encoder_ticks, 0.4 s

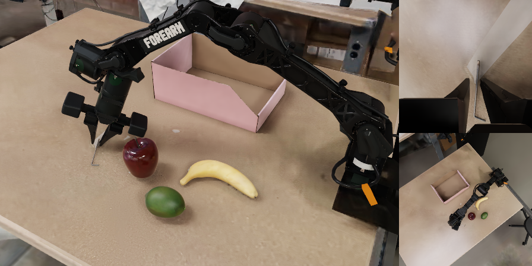R joints 10 151 120 -38 -13 70, 555 139 17, 28 27 -92, -79 -49 -38, 14. Camera 9 638 607, 38 -68 -63, -87 -49 2
2165,3769,3409,1612,1903,2845,14

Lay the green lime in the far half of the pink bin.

2153,3669,3344,1567,1901,2743,25
